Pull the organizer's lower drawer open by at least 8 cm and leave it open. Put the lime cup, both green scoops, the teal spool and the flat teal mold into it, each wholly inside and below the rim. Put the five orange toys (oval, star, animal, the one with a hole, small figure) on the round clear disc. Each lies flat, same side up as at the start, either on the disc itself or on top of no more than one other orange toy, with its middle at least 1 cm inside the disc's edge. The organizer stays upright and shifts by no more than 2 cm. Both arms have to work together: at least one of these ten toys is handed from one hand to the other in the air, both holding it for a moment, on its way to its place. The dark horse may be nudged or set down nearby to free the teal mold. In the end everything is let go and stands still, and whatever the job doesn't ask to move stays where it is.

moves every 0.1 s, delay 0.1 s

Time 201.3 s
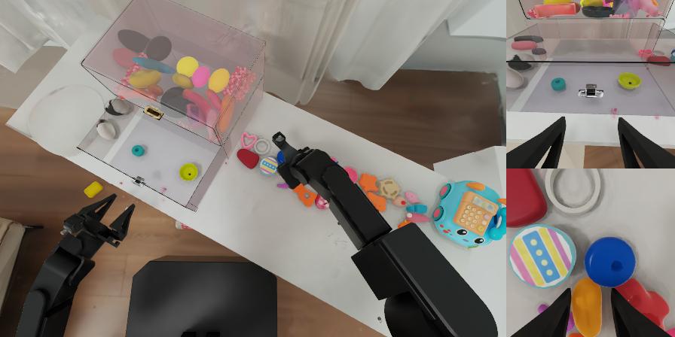C577 R526668292483596521577499564040e570589221 L420650265542531585590500456054e370649154

R500506495
R500506495
R500506495
R500506495
R500505496
R500502498
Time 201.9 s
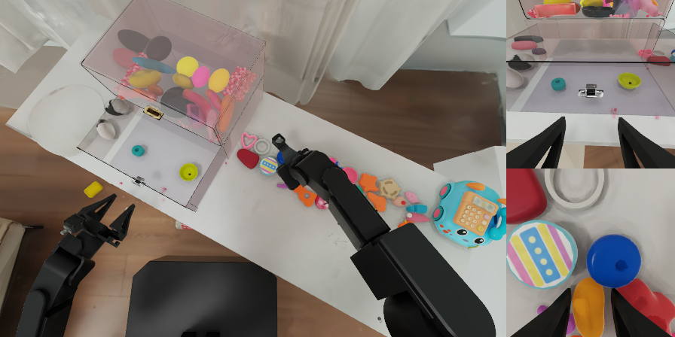C577 R526669291483596520577500564040e570589221 L420650265542531585590500456054e370649154

R500500500
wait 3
R500500500500500500495
R500500500500500500495
R500500500500500500490
R501500501500501500490
R501500501500501500490
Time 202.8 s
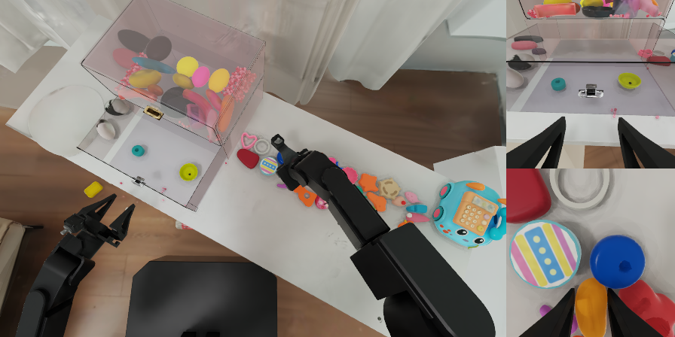C577 R526669291483596520576500565028e570589221 L420650265542531585590500456054e370649154

R502500501500501500490
R502500500500501500495
R502500500500501500495
R502500500500501500495
R502500500500501500505
